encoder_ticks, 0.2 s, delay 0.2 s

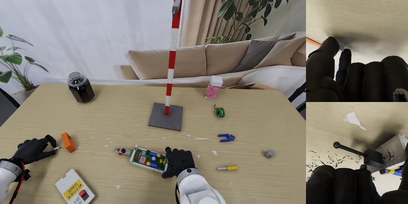R joints -109 -76 63 -108 -90 17 23, 357 -83 27, 13 48 -87, -96 27 1, 70, tips -15 -97 213, 1 -189 207, -4 -128 129, 4 -129 100, 23 -132 101. L joints 96 -53 -94 -60 48 -27 11, 436 446 15, 29 -66 -69, 92 39 1, 15, tips -9 150 191, 0 162 182, -21 139 96, -6 135 87, 10 128 81. Camera 161 -12 621, 68 1 -74, 0 -100 -1
810,1181,2769,816,1024,2245,2307,70,-15,-97,213,1,-189,207,-4,-128,129,4,-129,100,23,-132,101,3139,1445,976,1361,2596,1739,2175,15,-9,150,191,0,162,182,-21,139,96,-6,135,87,10,128,81

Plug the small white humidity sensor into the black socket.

810,1181,2769,816,1024,2245,2307,27,-15,-97,213,1,-190,207,-4,-128,129,4,-129,100,23,-132,101,3138,1440,978,1356,2598,1745,2175,0,-5,155,187,2,157,177,-21,139,96,-6,135,87,10,128,81
